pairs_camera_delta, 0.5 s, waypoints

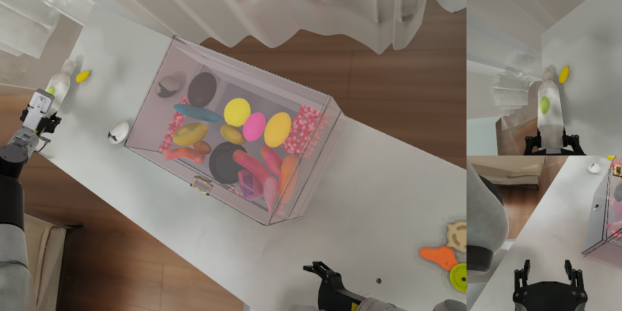R 141 248 700, -48 2 88, 10 -99 7, 68. L -526 -123 1066, -6 -58 81, 84 41 35, 36. Camera 847, -37 -11 -92

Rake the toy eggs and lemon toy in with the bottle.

R: position x=+0 y=+0 z=+0 grip=+1 | L: position x=+24 y=+3 z=+4 rotation rx=+2.5 ry=+0.9 rz=+6.0 grip=-36
